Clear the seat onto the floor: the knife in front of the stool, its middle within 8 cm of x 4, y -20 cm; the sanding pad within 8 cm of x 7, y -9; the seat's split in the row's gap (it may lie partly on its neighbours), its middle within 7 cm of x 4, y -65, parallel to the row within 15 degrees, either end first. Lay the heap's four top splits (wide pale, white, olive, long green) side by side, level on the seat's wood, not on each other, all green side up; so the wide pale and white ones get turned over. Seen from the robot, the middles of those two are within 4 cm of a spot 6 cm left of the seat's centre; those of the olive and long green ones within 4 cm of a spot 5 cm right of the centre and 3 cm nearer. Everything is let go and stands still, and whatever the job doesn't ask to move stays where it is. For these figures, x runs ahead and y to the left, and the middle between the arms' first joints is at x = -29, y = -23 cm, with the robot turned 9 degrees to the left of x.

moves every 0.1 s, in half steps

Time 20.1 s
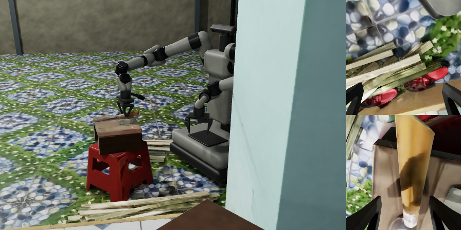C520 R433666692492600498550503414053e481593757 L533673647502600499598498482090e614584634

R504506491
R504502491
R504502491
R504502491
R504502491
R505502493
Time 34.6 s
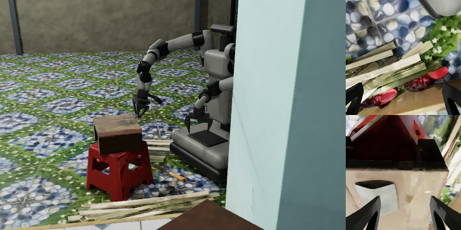C520 R452656666477597494536503407054e483585753 L533673647502600499598498482090e614584634

R415510515499490497500e491546489
R424522530501494496500e491544492
R446528533503496495500e493538495
R471524524503498495500e496526495
R494514505e499512494
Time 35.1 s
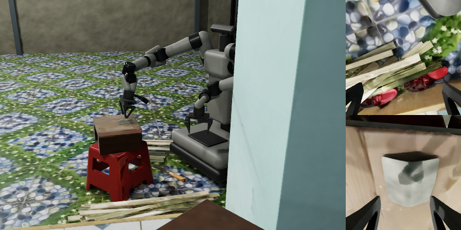C520 R436660674480598495539503408054e481593752 L533673647502600499598498482090e614584634

R503502495
R504496491
R502498494
R502498494
R502498494
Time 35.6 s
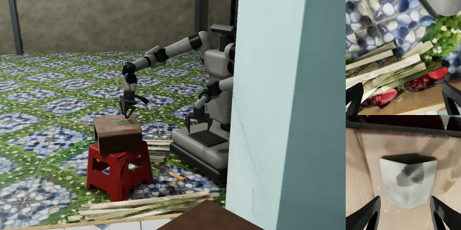C520 R437660673480598494540503408054e481593752 L533673647502600499598498482090e614584634

R502498497
hold
hold
hold
R498512499500500500534
R497522498500500500534
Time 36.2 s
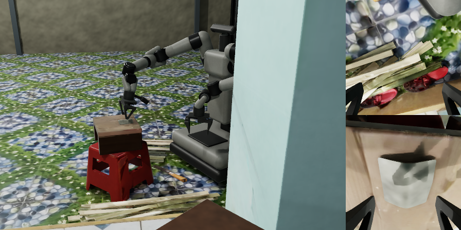C520 R436661673479598494540503408076e481594751 L533673647502600499598498482090e614584634

R498528499500500500521
R502526497
R501520496
R501516496
R501512496
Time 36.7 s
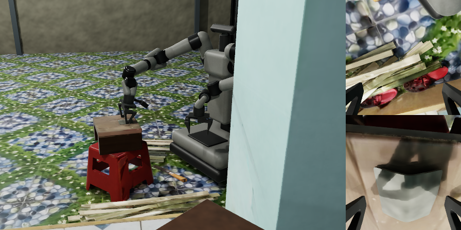C520 R436666673479598495540504408087e482596750 L533673647502600499598498482090e614584634

R499512497
R501512496
R502512497
R502508497
R502508497
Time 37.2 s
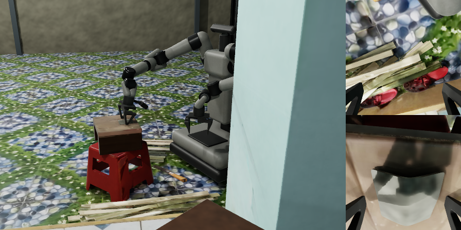C520 R436667672479598495540503408087e482597750 L533673647502600499598498482090e614584634

R502508497
R504508498
R503508499
R504508498
R503506499
R503506499
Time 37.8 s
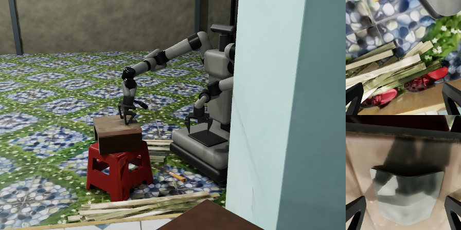C520 R436667672479598494540503408087e482597749 L533673647502600499598498482090e614584634

R503504499
R503504499
R503504499
R503504499
R503504499
R503504499
R503504499
R503504499
R503506499499500497463
R503504499499500497463
R498504506502500501476
R497502508502500501487
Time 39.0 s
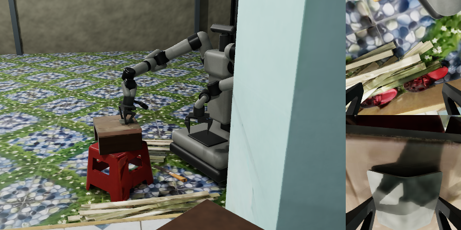C520 R436667671480598493540501408064e482598749 L533673647502600499598498482090e614584634

R498502506502500501487
R497504508503502499487
R498480506
R498458506
R497460501
R494468491
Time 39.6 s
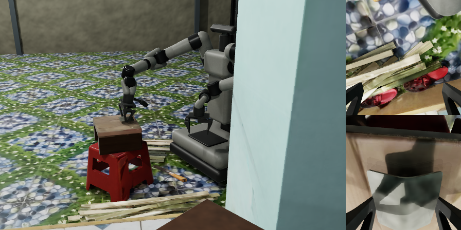C520 R436664673481598496539504408064e482596750 L533673647502600499598498482090e614584634

R499482487
R501486488
R502486489
R502486489
R501490491
R500492493
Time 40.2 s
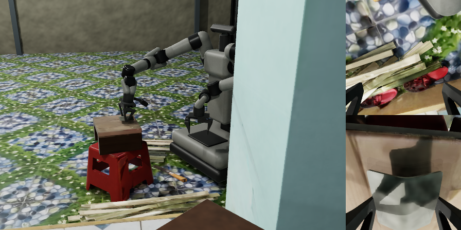C520 R436664673480598495539503408064e482595750 L533673647502600499598498482090e614584634

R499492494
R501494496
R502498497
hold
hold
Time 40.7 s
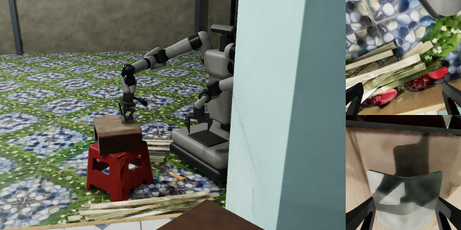C520 R436663672480598495539503408064e482595749 L533673647502600499598498482090e614584634

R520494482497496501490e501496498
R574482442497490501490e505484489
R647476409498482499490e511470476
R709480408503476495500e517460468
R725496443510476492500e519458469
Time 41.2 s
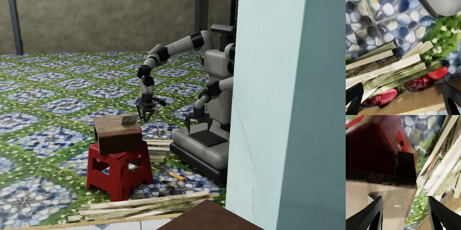C520 R468660657485599493551501414050e484590746 L533673647502600499598498482090e614584634

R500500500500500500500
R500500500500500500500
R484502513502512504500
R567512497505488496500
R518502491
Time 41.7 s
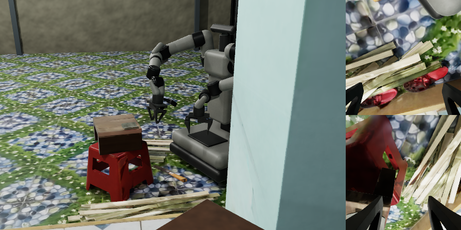C520 R477660655486599493554502416050e485588744 L533673647502600499598498482090e614584634

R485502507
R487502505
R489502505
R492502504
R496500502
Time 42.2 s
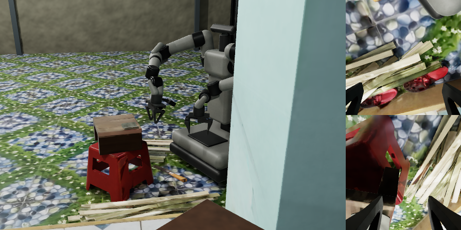C520 R475660656486599494553502415050e485588744 L533673647502600499598498482090e614584634

hold
hold
R480496494499502502500e501504496
R434488484495508504500e499514487
R385484480493514507500e499526480
R373498498497518505500e499536477
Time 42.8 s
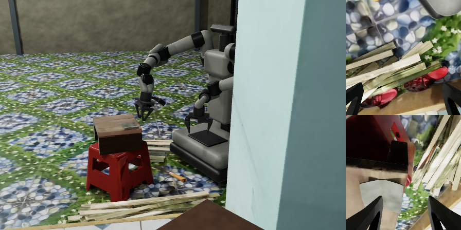C520 R457656653480598490545500411050e484590742 L533673647502600499598498482090e614584634

R397518517500516500500e500536478
R440526520504510498500e501526484
R484520509e502514489
R512508493
R513500492
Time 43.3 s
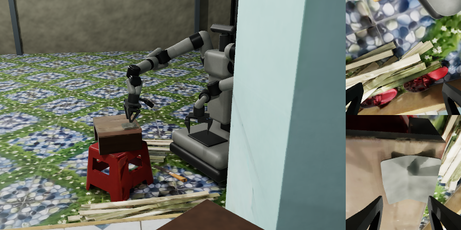C520 R445660657480598493538501408050e484594740 L533673647502600499598498482090e614584634

R509500494
R508500496
R508500496
R507500497
R504500498
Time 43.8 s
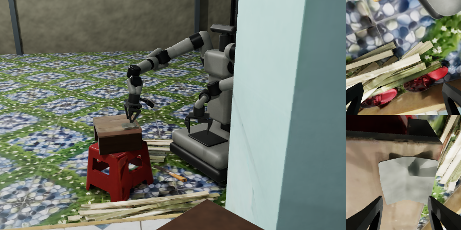C520 R445660656480598493539501408050e484594740 L533673647502600499598498482090e614584634

hold
hold
hold
hold
R497512501500500500538
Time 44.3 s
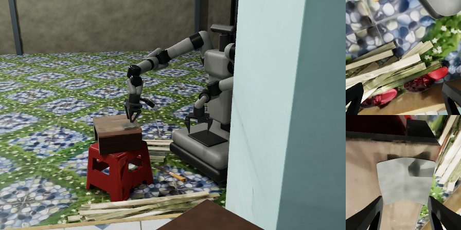C520 R446659656480598493540501408056e484595739 L533673647502600499598498482090e614584634

R496522499500500500539
R497528498499502497525
R502526497499500497506
R502520497
R501514496
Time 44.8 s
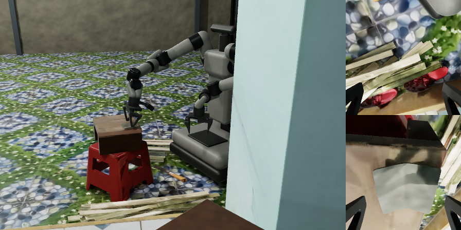C520 R445664656480598493540502408087e485597738 L533673647502600499598498482090e614584634

R499514497
R498514499
R499514497
R499514497
R501510498
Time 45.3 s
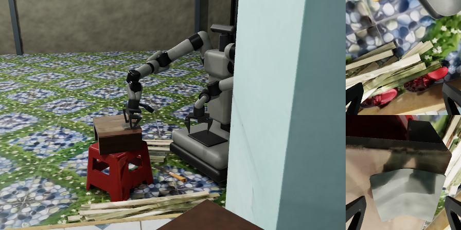C520 R445667656480598493540502408087e485598737 L533673647502600499598498482090e614584634

R501504498
hold
hold
R501502498498502499463
R500502500500502500463
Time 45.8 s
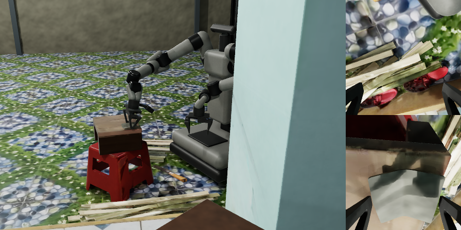C520 R445667655480598493540501408069e485598737 L533673647502600499598498482090e614584634

R500502500500500500476
R500502500500500500487
R500502500500500500487
R500500500500500500487
R500476500
R500450500
R497456501
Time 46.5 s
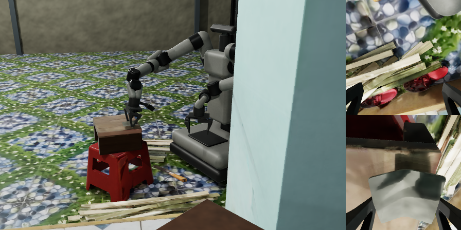C520 R446663655481598492539500408064e485597737 L533673647502600499598498482090e614584634

R492476504
R495498507
R497502508
R497502508
R498500506
R498500506
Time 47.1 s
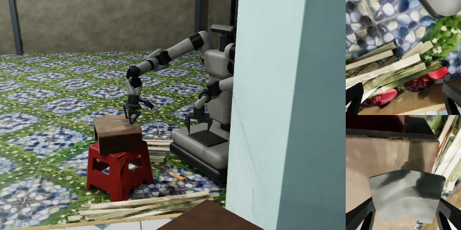C520 R445661655481598492539500408064e485595738 L533673647502600499598498482090e614584634

hold
hold
hold
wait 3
R536492472498498499490e502502494
R625476420496492492490e509506480
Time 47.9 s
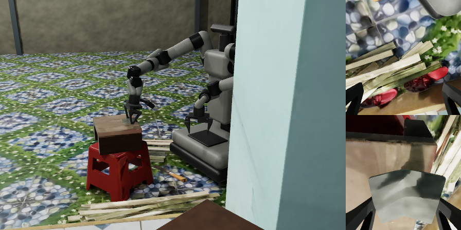C520 R449660653481598493539501408064e485595737 L533673647502600499598498482090e614584634

R709464389494486484490e516510465
R705466405496482485490e518508464
R604482457497492493490e509504480
R508498496
R482502505
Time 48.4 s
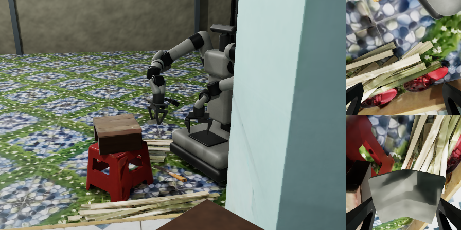C520 R479655639490599489547495412064e487596733 L533673647502600499598498482090e614584634

R492500502
R496498499
R494498498
R496500499
hold
R497526501501504498490e503510495
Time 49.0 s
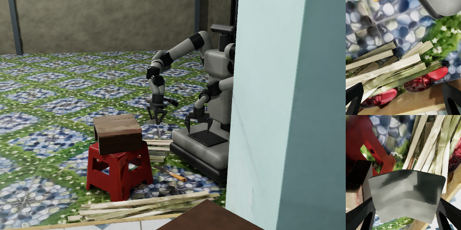C520 R478655639489599490545495411064e488598733 L533673647502600499598498482090e614584634

R498598506504516491490e507540490
R506696519507530486490e517582485
R529780542512538486490e531618483
R552812565510538492490e547634484
R575800578506530502490e562632487
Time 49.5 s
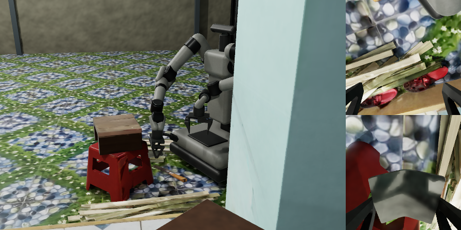C520 R479712650491600499517501401064e494618730 L533673647502600499598498482090e614584634

R590762581502518508490e573620489
R595708570498508513490e574600490
R585644549494502513490e565574494
R561576520493498507490e542542495
R531524497e518516495
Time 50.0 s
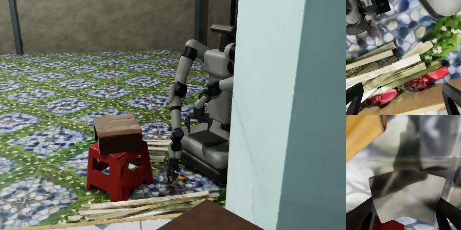C520 R496753667481598500511503401064e508639730 L533673647502600499598498482090e614584634

R506498485
R499494487
R500496490
R500496490
R500496490
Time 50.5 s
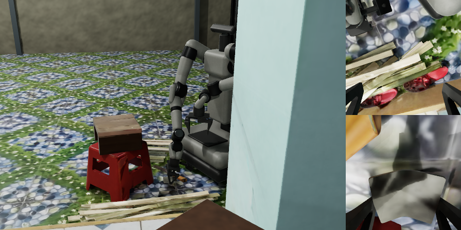C520 R496753666481598499511501401064e508639729 L533673647502600499598498482090e614584634

R501496491
R502498494
hold
hold
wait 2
R500508500
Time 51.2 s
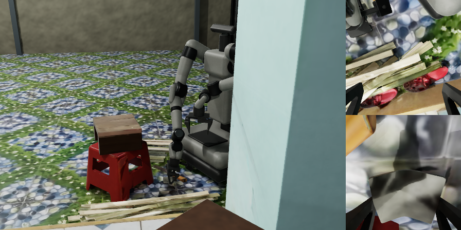C520 R496752665480598498511501401064e509639728 L533673647502600499598498482090e614584634

R500516500
R506518502
R513518502
R510514500
R507512500
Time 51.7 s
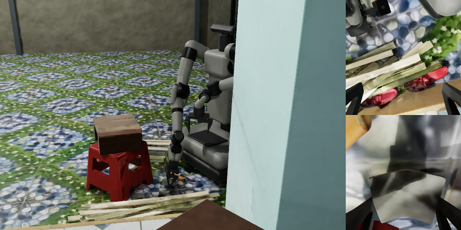C520 R495755665480598498511501401064e512639725 L533673647502600499598498482090e614584634

R508512498
R510512500
R510508500
R510506500
R507504500
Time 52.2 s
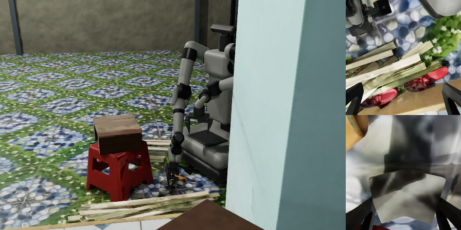C520 R495757665480598498511501401064e514639723 L533673647502600499598498482090e614584634

R506502502
R507502500
R505502503
R504502501
hold
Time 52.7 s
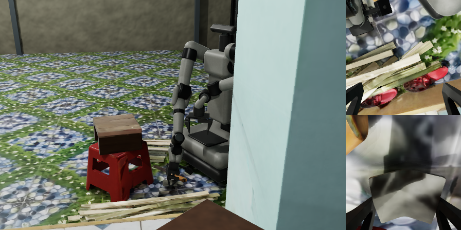C520 R496757665481598498511501401064e514639723 L533673647502600499598498482090e614584634

hold
hold
R500474500500500500525
R500450500500500500525
R485460504501502503519
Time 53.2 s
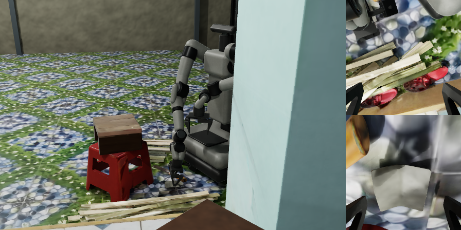C520 R500752662483598496513498401086e510638726 L533673647502600499598498482090e614584634

R465486512503504507500
R479506520505502503500
R494506513
R497502508
R495502507
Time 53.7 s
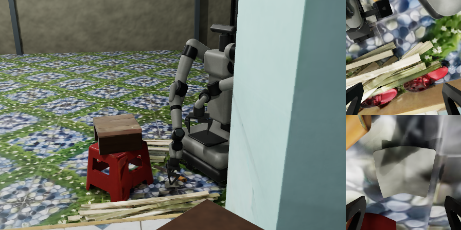C520 R496751664481598497512500401087e508637727 L533673647502600499598498482090e614584634

R494502508
R497500505
R498500503
hold
hold
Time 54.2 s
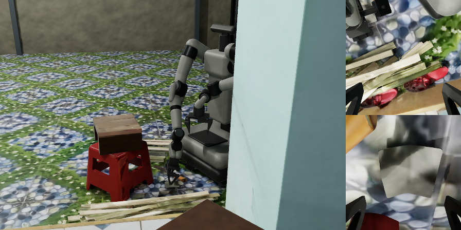C520 R496751665481598498511501401087e508637728 L533673647502600499598498482090e614584634

hold
R505500496498500496500e499500502
R517498490492500487500e491502513
R528488480482500473500e480506530
R530474470472500464500e470506545
R519450462462500460500e462504559
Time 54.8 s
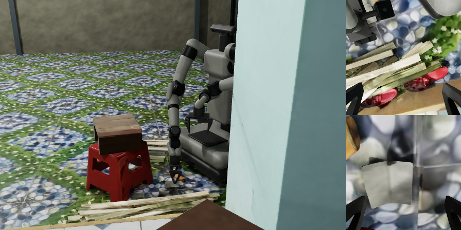C520 R502747659501599484511484402087e504637734 L533673647502600499598498482090e614584634

R498418453452502457500e457502570
R473380448442500460500e455496580
R443342452435500468500e456490586
R420310467430498474500e457482592
R410288490429494483500e461476592
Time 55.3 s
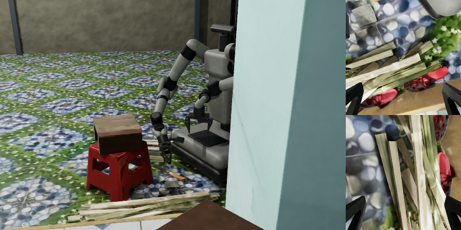C520 R494708645531570435501432427087e493635753 L533673647502600499598498482090e614584634

R411282514432490493500e466472588
R427288535440486500500e472468583
R449308550448484505500e479466573
R467340555458484508500e484468562
R483384549471486507500e490476544
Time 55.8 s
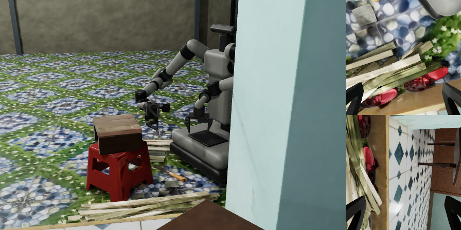C520 R480659654541535416510406466087e488628770 L533673647502600499598498482090e614584634

R490432532482490505500e495484525
R498474513493496503500e499494509
R499494504
hold
R494502501
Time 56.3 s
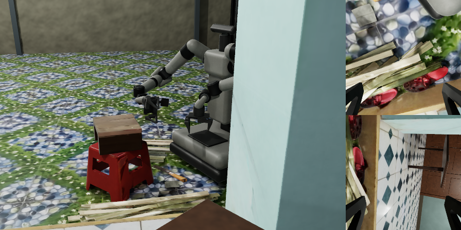C520 R480653656543531415512405472087e487627774 L533673647502600499598498482090e614584634

R496502499
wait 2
R470480509489512495500e504508515
R407436536465536488500e518522551
R363404573448552484500e531528579
R384432581459544489500e527520570
R457482546482518495500e517508536
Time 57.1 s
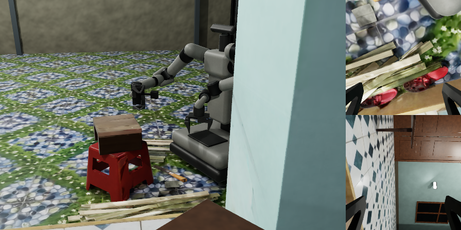C520 R457638668517502401501400498087e491630785 L533673647502600499598498482090e614584634

R502504511
R506498499
R504494498
R503494499
R503494499
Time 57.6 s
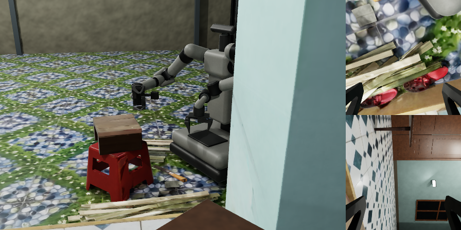C520 R458638668516501401500400499087e492631786 L533673647502600499598498482090e614584634

R501496498
hold
hold
hold
hold
L498502496e500500500
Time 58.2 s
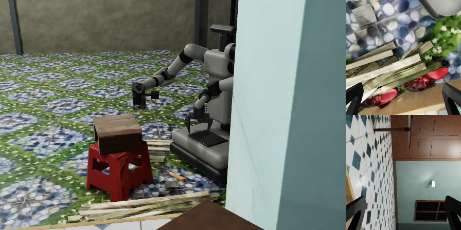C520 R458638668517500401500400500087e492631786 L533673647502600499598498482090e614584634

L490510483497500505500e497506498
L476520464490502510500e491514496
L465532449487506515500e483522493
L457544439484508516500e475530490
L451554433483510518500e471536490
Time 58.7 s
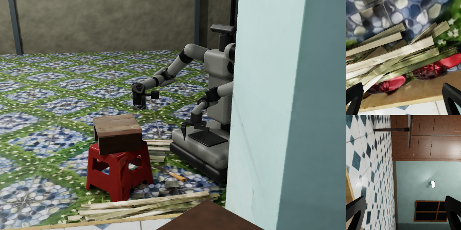C520 R458638668517500401500400500087e492631786 L525680634491599488598506480090e611588633

L445558428479514520500e464540490
L443562427478518521500e461544490
L445568431478524519500e457546492
L445570436477528516500e453550494
L453576448477534513500e448550498
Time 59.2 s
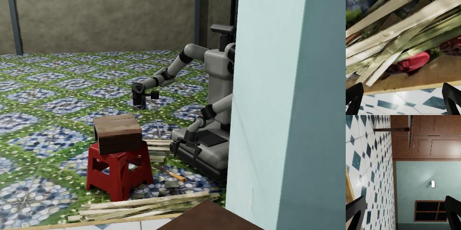C520 R458638668517500401500400500087e492631786 L512696614471591471590516460090e600599631

L456578462479538510500e446550502
L463580472479542505500e443550505
L465576481482546502500e443548509
L475580495483548496500e442546514
L485580504486548493500e443544517
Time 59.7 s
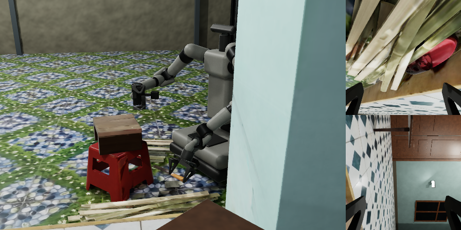C520 R458638668517500401500400500087e492631786 L505715605457585468568507427090e587610633

L491576513490548490500e444540518
L499570516493548485500e448536520
L506562516494544484500e451530522
L510554517495540482500e455526520
L515548517495536482500e459522521
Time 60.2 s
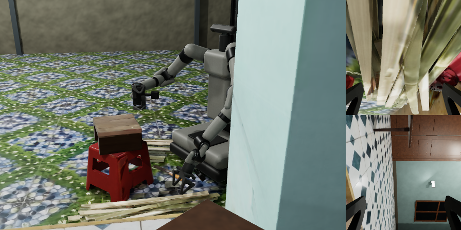C520 R458638668517500401500400500087e492631786 L506730607458588478537494407090e575618638

L513536513496530485500e466518518
L514530512499524487500e473514515
L510518507501518488500e479510513
L510512507501510491500e488506507
L504508508e495502504
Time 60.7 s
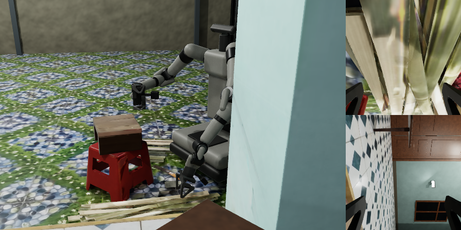C520 R458638668517500401500400500087e492631786 L508735608462591482522490403090e570621640

L502504504
L505504503
L505504503
L505504503
L505504503
